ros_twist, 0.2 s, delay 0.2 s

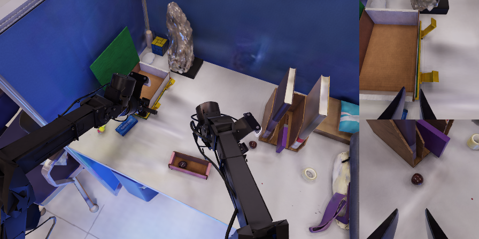R 520 -183 74, 40 -52 -75, -79 -62 1, 37. L 586 163 88, 68 -12 -72, -17 -99 0, 21. Camera 166 -77 747, 50 13 -86, 24 -97 0

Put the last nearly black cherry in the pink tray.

right_twist: {linear: {x: 0.000, y: 0.000, z: 0.000}, angular: {x: 0.00, y: 0.00, z: 0.00}}
right_gripper: {position: 0.037}
left_twist: {linear: {x: 0.000, y: 0.000, z: 0.002}, angular: {x: 0.00, y: 0.00, z: 0.00}}
left_gripper: {position: 0.022}
